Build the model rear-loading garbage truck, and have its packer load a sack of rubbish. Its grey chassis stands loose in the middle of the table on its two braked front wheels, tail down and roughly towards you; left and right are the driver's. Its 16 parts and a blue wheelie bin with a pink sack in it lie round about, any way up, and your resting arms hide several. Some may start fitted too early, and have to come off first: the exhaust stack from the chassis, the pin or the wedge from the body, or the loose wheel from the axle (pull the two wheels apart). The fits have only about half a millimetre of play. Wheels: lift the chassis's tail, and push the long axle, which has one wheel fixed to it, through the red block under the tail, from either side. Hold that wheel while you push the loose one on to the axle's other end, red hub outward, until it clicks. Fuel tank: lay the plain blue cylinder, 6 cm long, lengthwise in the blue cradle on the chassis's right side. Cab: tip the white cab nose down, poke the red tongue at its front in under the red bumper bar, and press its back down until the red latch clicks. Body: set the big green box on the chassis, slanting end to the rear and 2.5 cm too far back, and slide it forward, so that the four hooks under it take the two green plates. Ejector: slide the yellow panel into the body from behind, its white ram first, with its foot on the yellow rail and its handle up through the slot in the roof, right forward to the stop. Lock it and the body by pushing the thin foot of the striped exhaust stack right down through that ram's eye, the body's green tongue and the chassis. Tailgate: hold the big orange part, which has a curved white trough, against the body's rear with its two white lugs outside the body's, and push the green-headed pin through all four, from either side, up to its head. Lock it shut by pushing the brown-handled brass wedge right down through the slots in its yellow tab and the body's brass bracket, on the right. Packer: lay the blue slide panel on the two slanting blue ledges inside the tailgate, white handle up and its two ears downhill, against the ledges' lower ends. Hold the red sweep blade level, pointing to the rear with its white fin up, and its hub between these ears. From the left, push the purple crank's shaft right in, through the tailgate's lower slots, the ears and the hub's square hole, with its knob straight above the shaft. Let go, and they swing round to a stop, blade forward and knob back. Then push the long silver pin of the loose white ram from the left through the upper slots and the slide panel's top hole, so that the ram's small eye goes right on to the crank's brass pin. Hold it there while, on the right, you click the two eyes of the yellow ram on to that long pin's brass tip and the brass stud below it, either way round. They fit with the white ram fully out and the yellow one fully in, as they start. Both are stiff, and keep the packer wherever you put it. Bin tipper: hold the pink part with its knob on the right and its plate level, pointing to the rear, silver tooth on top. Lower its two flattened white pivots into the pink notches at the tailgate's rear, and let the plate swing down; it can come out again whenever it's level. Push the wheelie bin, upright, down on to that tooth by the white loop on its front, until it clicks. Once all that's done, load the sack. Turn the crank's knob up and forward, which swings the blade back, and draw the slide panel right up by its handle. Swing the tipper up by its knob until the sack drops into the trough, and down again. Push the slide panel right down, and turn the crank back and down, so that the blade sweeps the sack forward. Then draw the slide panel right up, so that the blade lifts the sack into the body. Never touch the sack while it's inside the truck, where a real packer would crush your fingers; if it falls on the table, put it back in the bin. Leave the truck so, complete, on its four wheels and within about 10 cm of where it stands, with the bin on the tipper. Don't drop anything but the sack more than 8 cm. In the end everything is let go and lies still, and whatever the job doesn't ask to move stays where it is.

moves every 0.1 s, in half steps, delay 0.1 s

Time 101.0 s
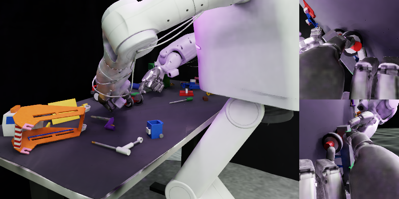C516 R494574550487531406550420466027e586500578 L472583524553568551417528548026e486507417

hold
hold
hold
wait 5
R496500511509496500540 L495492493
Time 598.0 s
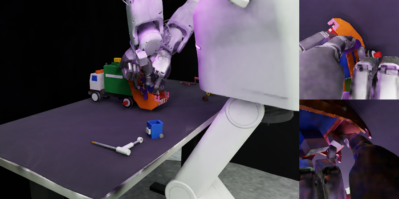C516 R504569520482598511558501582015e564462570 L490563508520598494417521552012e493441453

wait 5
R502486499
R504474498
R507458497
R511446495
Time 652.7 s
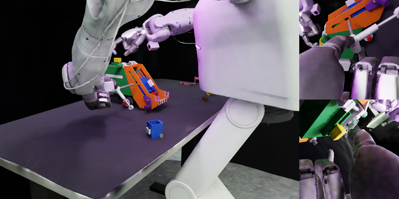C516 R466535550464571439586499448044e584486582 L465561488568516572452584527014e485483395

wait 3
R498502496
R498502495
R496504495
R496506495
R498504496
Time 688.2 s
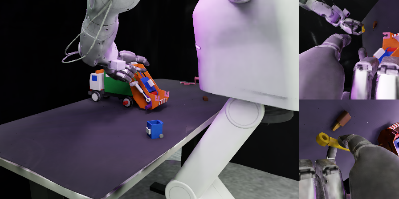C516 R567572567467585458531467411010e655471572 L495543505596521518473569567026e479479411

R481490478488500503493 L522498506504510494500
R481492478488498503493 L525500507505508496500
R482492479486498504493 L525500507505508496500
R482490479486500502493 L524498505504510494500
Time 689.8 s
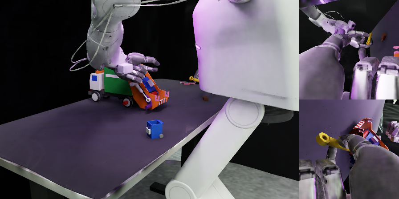C516 R553564549461560430534439428010e647474577 L504542507599513507486567573026e478483416

R482490479486500504493
R482490479488498503493
R482490479488498503493
R482490479488500503493
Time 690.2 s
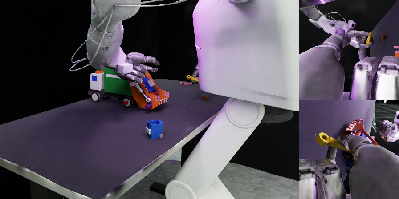C516 R549563545460552425535433434010e645476579 L504542507599513507486567573026e479483416

R484492479488500503493
R484492479486500504493
R482490479486500504493
R482490479488500503493
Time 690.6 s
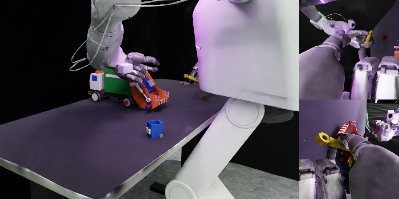C516 R546561540458544421536428441010e641477580 L504542507599513507486567573026e479483416

R484492479488500503493
R483492477488500503493
R483490477488500503493
R482490479486500504493
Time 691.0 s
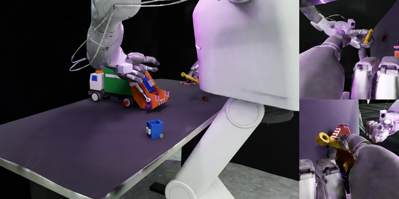C516 R543559536457537418537424447010e638478581 L504542507599513507486567573026e479483416

R482492479486500504493
R484492479488498503493
R484490479488498503493
R483490477488500503493
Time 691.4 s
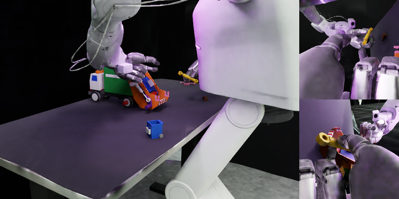C516 R538557532457527414539420455010e634480583 L504542507599513507486567573026e479483416

R483492477488500503493
R482492479486500504493
R482490479486500504493
R484490479488500503493
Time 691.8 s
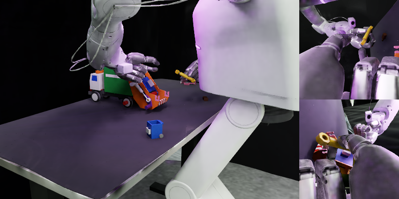C516 R535555527456518412541417462010e630483584 L504542507599513507486567573026e479483416

R484490479488500503493
R483492477486500504493
R483492477486500504493
R483490477488498503493
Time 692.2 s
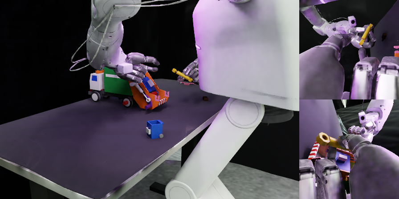C516 R531554523455508411543415470010e626485585 L504542507599513507486567573026e479483416

R484490479488498503493
R484490479486500504493
R484490479486500504493
R483492477488500503493
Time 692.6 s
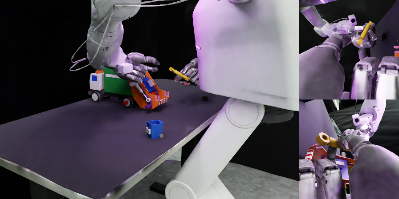C516 R528552518455499411545413478010e622488585 L504542507599513507486567573026e479483416

R483492477488500503493
R484490479488500503493
R486490482488500503493
R488492483490500502493
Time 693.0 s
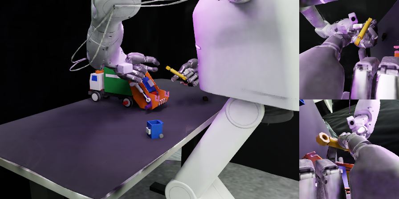C516 R524550514455491411546413486010e618491585 L504542507599513507486567573026e479483416

R489494485492500501493
R490494487493500503493
R490494487493500503493
R492494486492500501493
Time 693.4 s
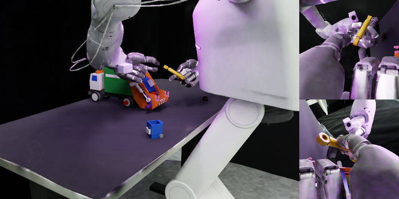C516 R522549511454485412547412490010e615493585 L504542507599513507486567573026e479483416

R493494488493498503493
R491496491495498502493
R492496492496500500493
R495496493496500502493
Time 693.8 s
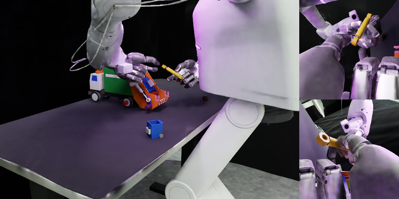C516 R521548509455481413548413494010e613495584 L504542507599513507486567573026e479483416

R495496493496500502493
R497496493496500502493
R497496493496500502493
R495496493496500502493
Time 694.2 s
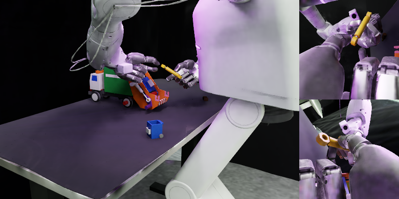C516 R520548508455479413549413496010e612496584 L504542507599513507486567573026e479483416

R495496493496500502493
R496496495496500502493
R496496495496500500493
R495496493496500500493
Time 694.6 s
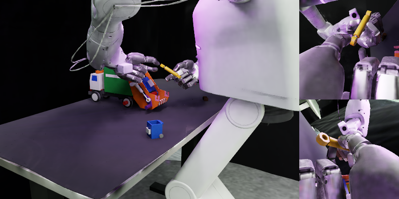C516 R519547507455476414549413498010e611497584 L504542507599513507486567573026e479483416

R495496493496500502493
R496496495
R496496495496500502493
R498498496
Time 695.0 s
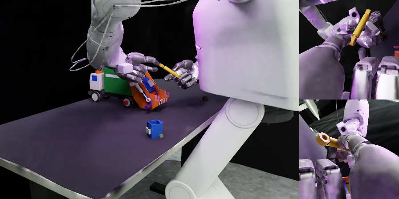C516 R518547506455474415550413500010e610498583 L504542507599513507486567573026e479483416

R499498498
hold
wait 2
L504500500
L506500499503500501500
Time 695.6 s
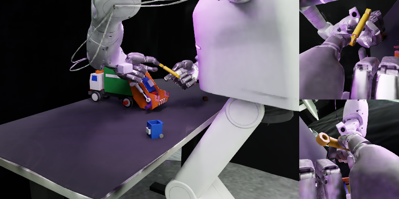C516 R518547506455473415550413501010e610498583 L504542507599513506486567573026e479483416

L506500499
L506500499
L504500500
L504502500501500502500
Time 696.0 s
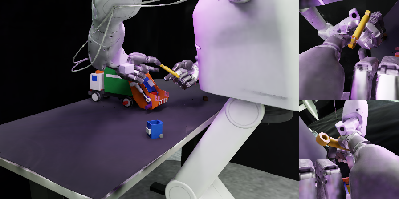C516 R518547506455473415550413501010e610498583 L505542507599513507486566574026e479484415

L506502499
L508500499503498501500
L507500501
L504502500
